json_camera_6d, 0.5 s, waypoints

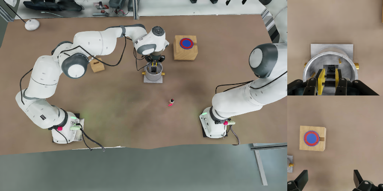R 512 -517 903, 1 31 95, 100 -6 2, 87. L 80 -238 1186, 2 30 95, 100 2 -2, 32. Camera 1160, 1 -36 -93
{"right": {"position": [0.512, -0.517, 0.903], "rotation": [-0.064, -0.947, 0.314, 0.998, -0.062, 0.015], "gripper": 0.087}, "left": {"position": [0.080, -0.238, 1.186], "rotation": [0.026, -0.953, 0.303, 1.000, 0.020, -0.023], "gripper": 0.032}}

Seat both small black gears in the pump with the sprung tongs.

{"right": {"position": [0.512, -0.517, 0.903], "rotation": [-0.064, -0.947, 0.314, 0.998, -0.062, 0.015], "gripper": 0.087}, "left": {"position": [0.075, -0.235, 1.192], "rotation": [-0.194, -0.937, 0.292, 0.981, -0.185, 0.059], "gripper": 0.000}}
